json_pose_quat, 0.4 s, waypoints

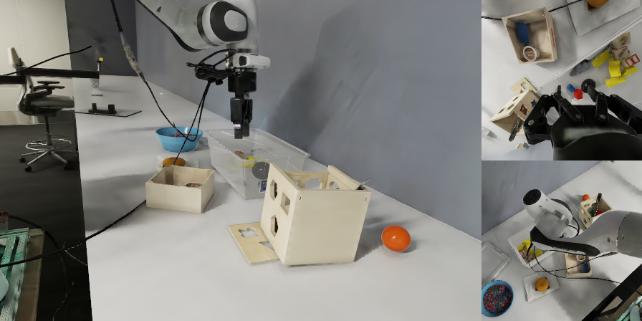R 605 133 145, -2 -17 -98, 65 74 -14, 68. Camera 208 -636 356, 44 85 -31, 90 -44 5
{"arm": {"position": [0.605, 0.133, 0.145], "rotation": [0.023, 0.347, 0.934, -0.084], "gripper": 0.068}}

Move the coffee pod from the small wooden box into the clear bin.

{"arm": {"position": [0.513, 0.100, 0.145], "rotation": [0.032, 0.438, 0.896, -0.068]}}
